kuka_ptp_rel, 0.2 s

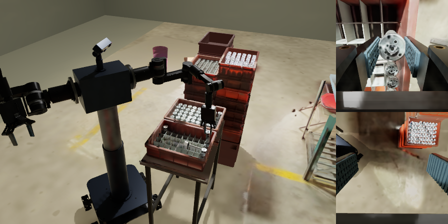R joints 53 -1 -108 102 122 -19, 354 -490 478, 32 2 -95, 61 -77 19, 84. L joints -1 1 -96 93 -88 45, 443 572 173, 6 5 -100, 79 61 8, 33. Torso joints 351. Base. Head 45 42. Camera 1498 -348 1279, -72 41 -56, 49 87 0

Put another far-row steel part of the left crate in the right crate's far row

L: PTP_REL {A1 0.62, A2 0.00, A3 0.16, A4 0.14, A5 1.15, A6 -0.02}
L: GRIP(0.0)
